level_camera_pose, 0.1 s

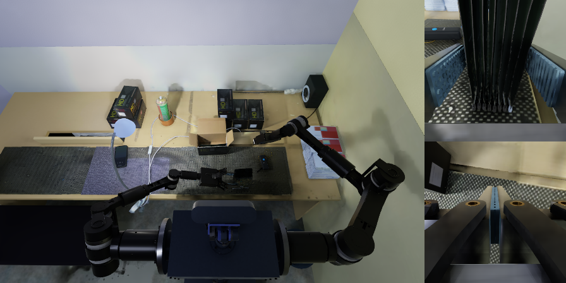R 232 1154 707, -27 89 36, 96 21 20, 0. L 109 1218 500, 95 31 2, 3 -1 -100, 58. Camera 1300, -1 85 53, 100 2 0
R558789427473589536596521520000 L527804375595531502503499400058

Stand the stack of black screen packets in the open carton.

L527802375594534502503499400058
